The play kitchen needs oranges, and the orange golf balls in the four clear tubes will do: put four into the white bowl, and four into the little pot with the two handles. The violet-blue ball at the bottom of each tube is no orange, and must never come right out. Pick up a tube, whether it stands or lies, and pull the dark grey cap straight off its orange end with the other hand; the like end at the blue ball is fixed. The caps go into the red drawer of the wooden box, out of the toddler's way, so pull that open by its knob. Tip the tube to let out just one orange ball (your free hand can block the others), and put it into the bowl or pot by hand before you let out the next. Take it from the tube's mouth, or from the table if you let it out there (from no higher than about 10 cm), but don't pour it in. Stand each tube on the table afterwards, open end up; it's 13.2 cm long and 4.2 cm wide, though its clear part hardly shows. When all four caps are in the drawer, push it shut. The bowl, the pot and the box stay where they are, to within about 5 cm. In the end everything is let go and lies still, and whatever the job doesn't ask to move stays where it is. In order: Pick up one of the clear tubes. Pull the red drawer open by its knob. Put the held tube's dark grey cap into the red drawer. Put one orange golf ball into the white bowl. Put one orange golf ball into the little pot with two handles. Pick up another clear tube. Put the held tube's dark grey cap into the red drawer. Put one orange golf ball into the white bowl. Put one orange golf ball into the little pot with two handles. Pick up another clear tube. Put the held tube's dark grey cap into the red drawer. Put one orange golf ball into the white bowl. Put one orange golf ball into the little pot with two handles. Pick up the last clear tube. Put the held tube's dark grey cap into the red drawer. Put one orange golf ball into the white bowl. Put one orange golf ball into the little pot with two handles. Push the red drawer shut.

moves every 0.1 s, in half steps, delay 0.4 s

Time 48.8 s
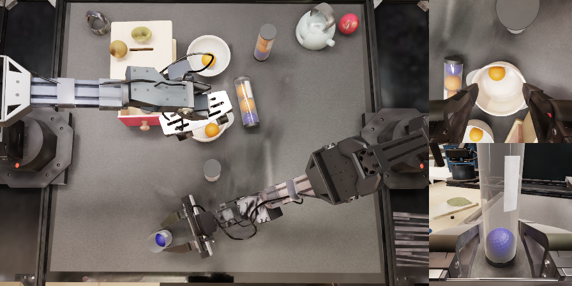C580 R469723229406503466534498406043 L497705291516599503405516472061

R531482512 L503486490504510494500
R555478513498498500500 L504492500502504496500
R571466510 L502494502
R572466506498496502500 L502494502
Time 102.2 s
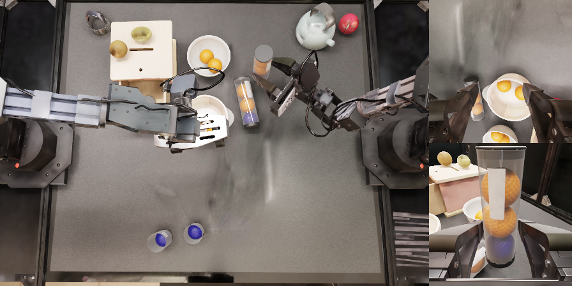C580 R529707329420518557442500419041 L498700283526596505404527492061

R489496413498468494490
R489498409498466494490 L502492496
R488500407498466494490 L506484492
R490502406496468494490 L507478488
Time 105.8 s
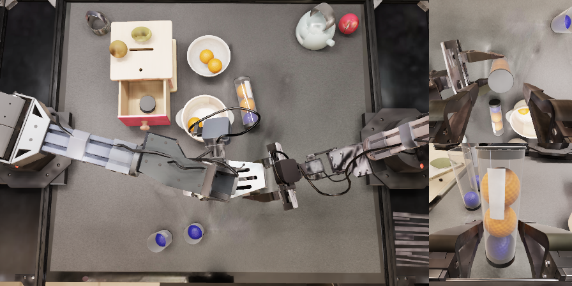C580 R518712260410536477523496403041 L513687259526596505404527492061

hold
hold
L502508502
L504518502
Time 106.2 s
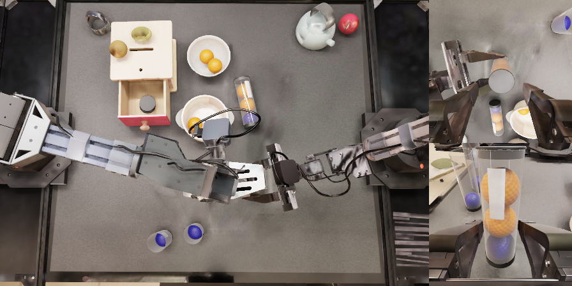C580 R518711259409536477523496403041 L513687258526596505404527492061

L504528502
L502534504
L500536504
L500536504
L498526504
L496518504
L494510506
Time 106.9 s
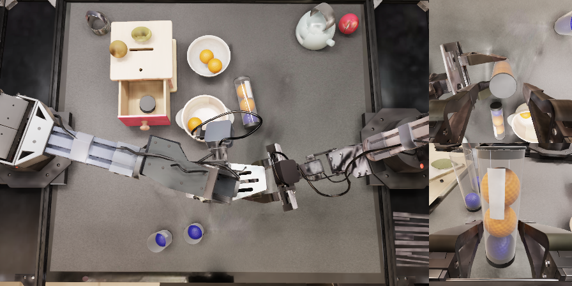C580 R518711259409536477523496403041 L515691258527596504404528493061

L496510506
L496508506
L496506504
L498504506500498500460
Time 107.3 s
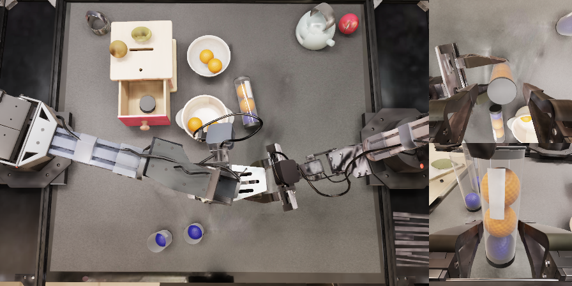C580 R518711259409536477523496403041 L515693258527596504404527493061

L500500504498498500460
L500500504500498500460
L500498504500498500460
L500498504500498500460
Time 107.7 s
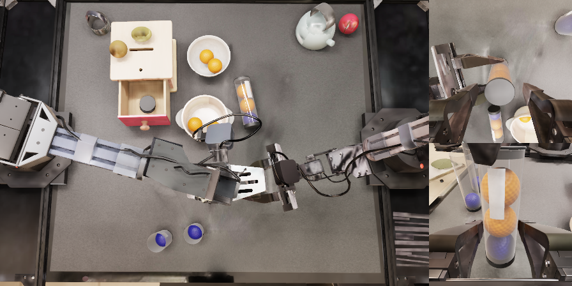C580 R518711259409536477523496403041 L514694258526596505404527493048

L500498504500500500460
L500488502
L498478502
L494466498
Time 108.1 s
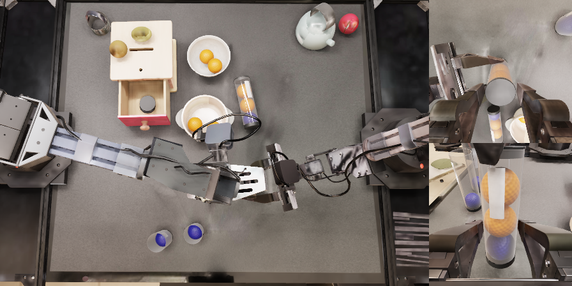C580 R518712259410536477523496403041 L514694258526596504404527492044

L492452498
R504504500 L479442509500502500490
R506508498 L463430520502504498490
R504504500 L452446537504508500490
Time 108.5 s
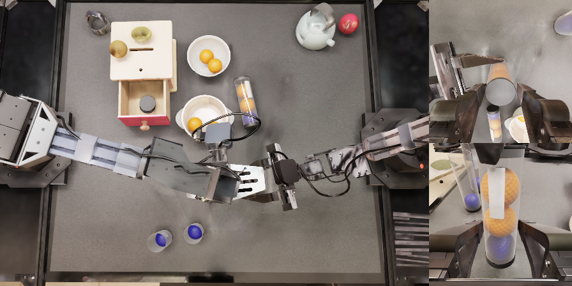C580 R517711259409535477523495403041 L514693258525597505404525492044

L443474547504508504490
L439492554506508506490
L456496537504506504490
L458500535504508504490
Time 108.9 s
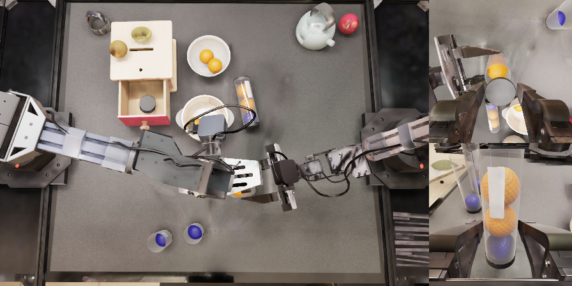C580 R517711259409535477523496403041 L509686261524597506403524492044

L450508539504508506490
L445508551504508506490
L462504536502504504490
R500500502490502499490 L460510538504504504490
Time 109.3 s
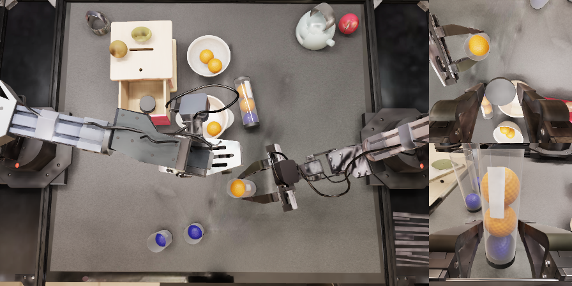C580 R518711259409536477523496403041 L500685271521597508402521497044

R500500502482504497490 L452516541504506506490
R498500502476506497490 L447516553504506508490
R498500506484504499490 L462512538502504506490
R498500508482506499490 L462516536502502506490
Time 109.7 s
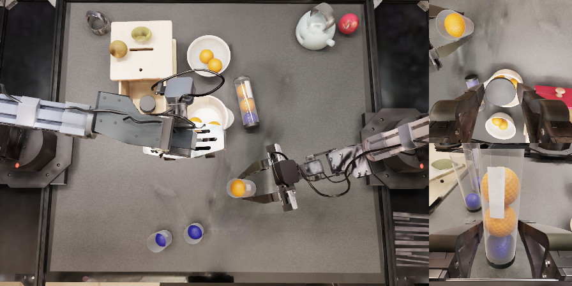C580 R518711259410535476523494403041 L492686279518598510402518499044

R498502508476508499490 L454520541502504506490
R498500508472508498490 L447522553502502508490
R498502508482506499490 L462516540502500506490
R498502508482506499490 L462520536502500508490
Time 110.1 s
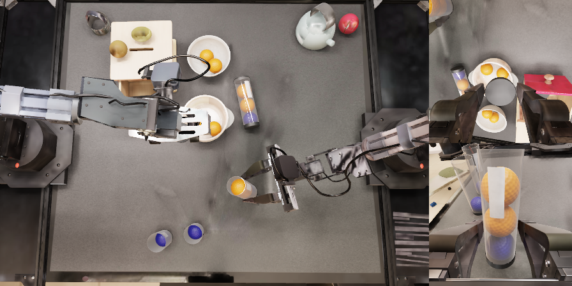C580 R518711258410534474521482404041 L484689287514598511401514500044

R498502506478508497490 L456526541502502508490
R498500508474508498490 L449530553502500508490
R498502508482506499490 L464524538502500506490
R500502508482506499490 L466528536500500508490
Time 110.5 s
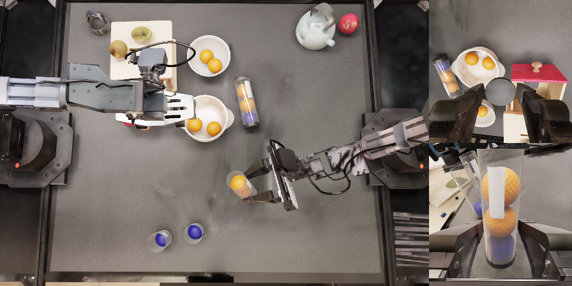C580 R518711258409530472518468407041 L476692296510599513401510500044

R500502508476508497490 L460532538500500508490
R498500508474508498490 L451538549501496510490
R498500508482506499490 L464528536500498508490
R498500508478508499490 L472542528498500506490
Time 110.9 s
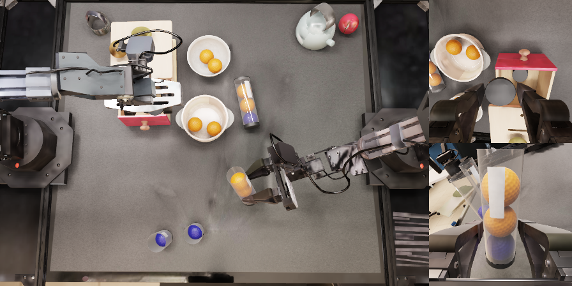C580 R518711258408528472514457411041 L469695303507599514400507499044

R500502508472508498490 L473558526498502506490
R500500506474508498490 L477556521498500506490
R500502508470508498490 L486568509498500506490
R498500508464510496490 L496578498
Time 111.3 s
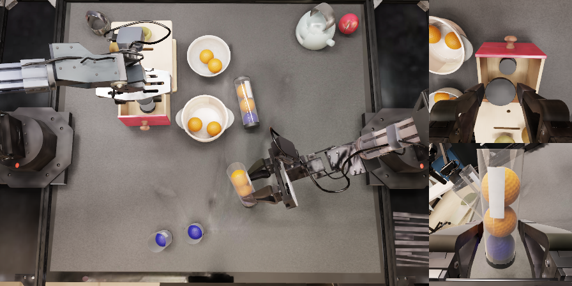C580 R518711258407524471510443419041 L462701311502599514400502497044

R500502508460512496490 L498574496
R500500508458512496490 L500560496
R500498506458512498490 L498548496
R500500506458512496490 L498546496
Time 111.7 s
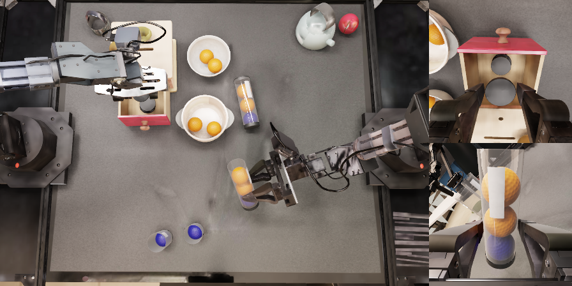C580 R518711258407520471505426432041 L459711314500599514400501496044

R502500500458510496490 L498532496
R502500500458510498490 L496520496
R504500498462508498490 L496514496
R504500498462508498490 L496512496
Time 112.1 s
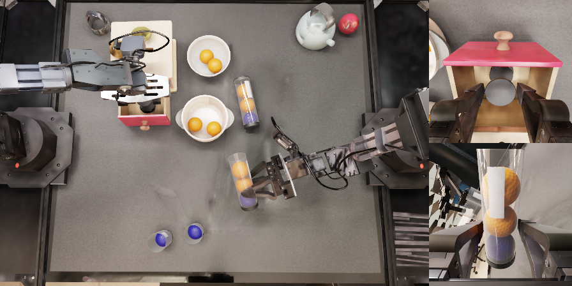C580 R518710260405515474498411455041 L459719314500599514400501497044

R504500500478506497490 L498510496500502504514
R502502500492504498490 L496512494500500504506
L498508496
L500504496
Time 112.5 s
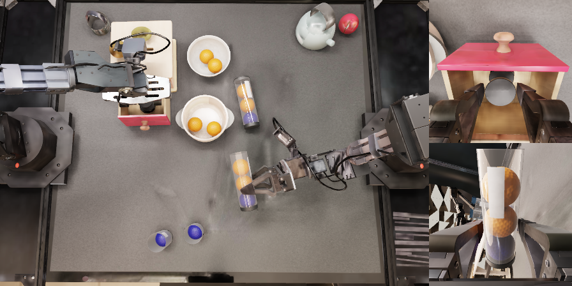C580 R518710260403510477495402481041 L459720314501599514400501497044

L502502496
L500502496
hold
L500490498
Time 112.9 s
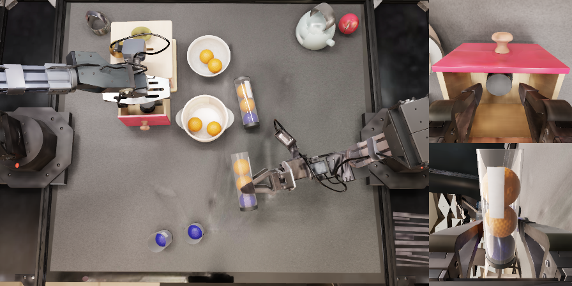C580 R518710260403509478494401485041 L459721314499599514400500496050

L500480500
L502464500
L506450502
L510442501
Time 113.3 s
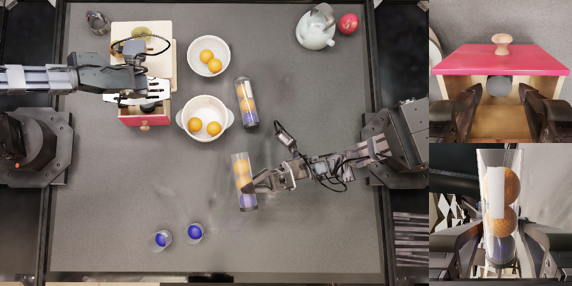C580 R518710260403509478494401485041 L459721314499599514400499496050

L510444501
L510452501
L510458501
L510462501
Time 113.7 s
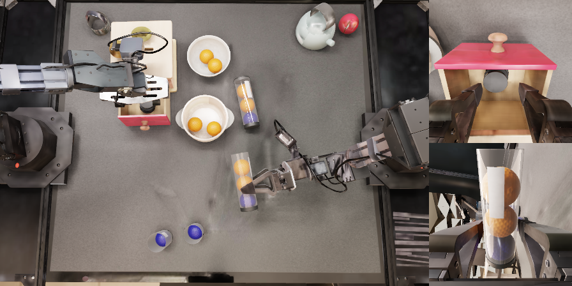C580 R518710260403509478494401485041 L457716314497599514400497495050

L510470501
L510474501500502496486
L510476501500502496486
L510474501500502496492
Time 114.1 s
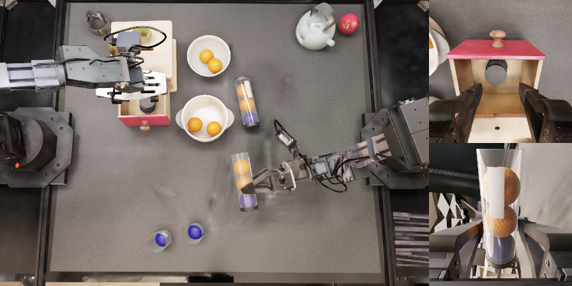C580 R518710260403509478494401485041 L457711314497599514400497495050

L510474501
L510474501
L510476501502502494500
L510482501502502494500
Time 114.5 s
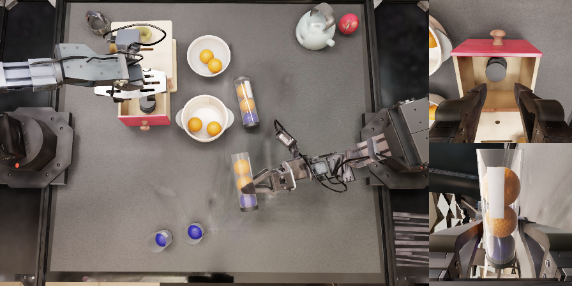C580 R518711260403509478494401485041 L457709314496599514400497496037

L508484504
L508486502
L508488504
L508488504
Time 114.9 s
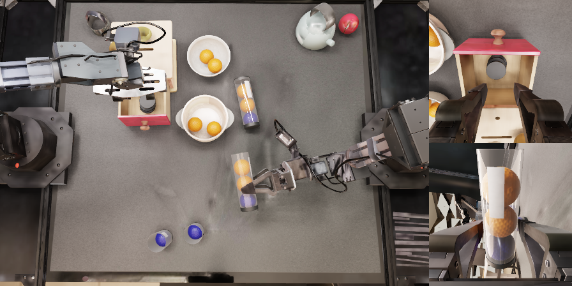C580 R518711260403509478494401485041 L458706314497599514400498496036

L506490504
L504494502
L502496502
hold
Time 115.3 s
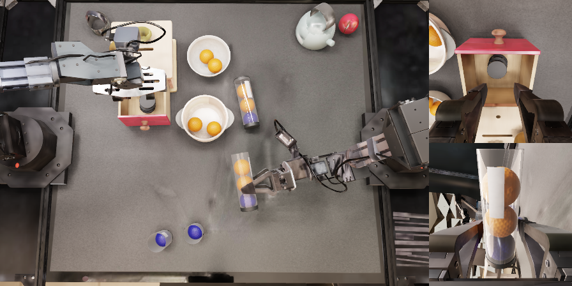C580 R518711260403509478494401485041 L458706314498599514400498496036

hold
hold
hold
hold
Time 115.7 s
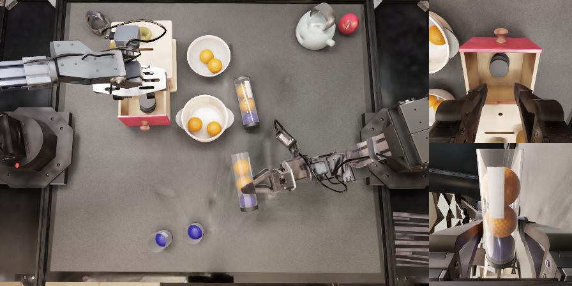C580 R518711260403509478494401485041 L459705314499599514400500497036

L516496493496500498500
L533492486494500494500
L555496477489498491500
L570500472487498489500
L578504471487498489500
L580510469487496489500
L580514469485496489500
L582516471485494487500
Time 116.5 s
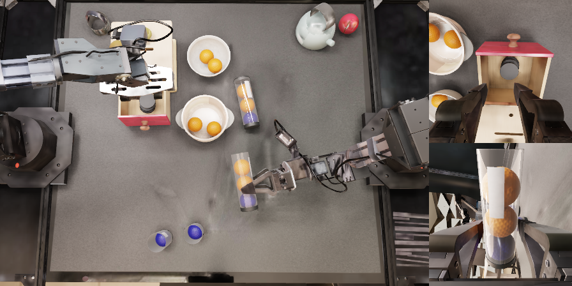C580 R518711260403509478494401485041 L467703311505599509400505496036

L557512479489496491500
L557516479489496491500
L567518474487496491500
L576520471485494489500
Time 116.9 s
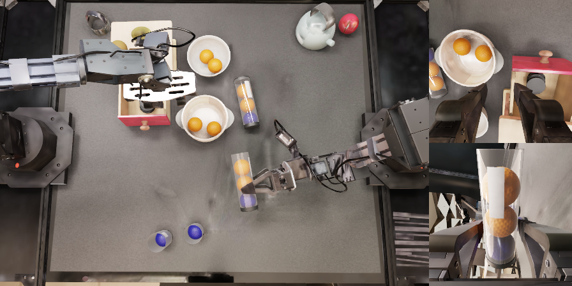C580 R518711260403509478494401485041 L481704306512599501401512494036

L555516477490496493500
L555518475490496493500
L564518470487496491500
L576522463483496489500
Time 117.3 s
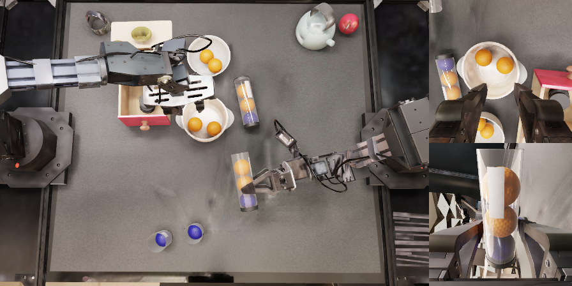C580 R518711260403509478494401485041 L492707302518598495402517491036

L554514473487498491500
L552512469489500491500
L560512462489502491500
L567516452487502491500
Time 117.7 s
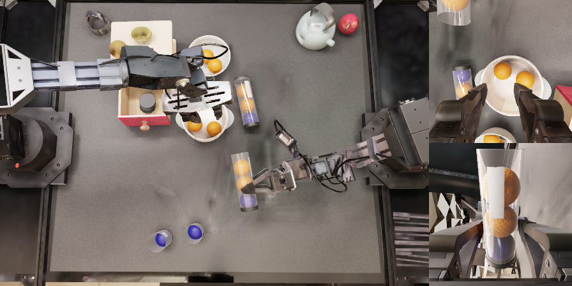C580 R518711260403509478494401485041 L502710298523597488403521487036

L555508445490504493500
L541500446494504494500
L523492449
L513490453
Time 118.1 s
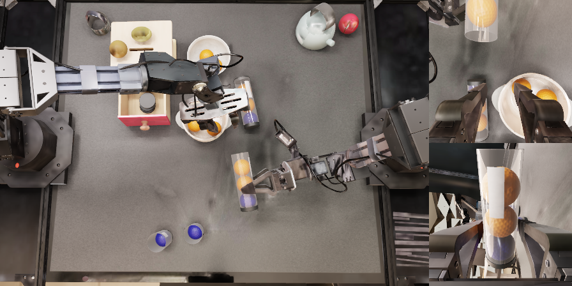C580 R518711260403509478494401485041 L512713293528594482404525486036

R500492500488500497490 L506492472
R500482498476502493490 L505496486
R498472498468502494490 L502496498
R498466500466502494490
